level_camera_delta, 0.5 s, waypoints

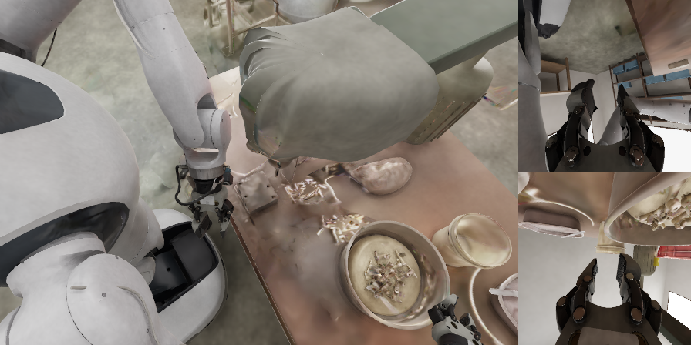R 408 625 -19, 56 64 52, -72 6 69, 35. L -104 626 144, 2 75 -66, 98 -13 -12, 35. Camera 771, 0 90 43, 100 0 0

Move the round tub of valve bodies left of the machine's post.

R512509493507504520499 L519528457502494503499
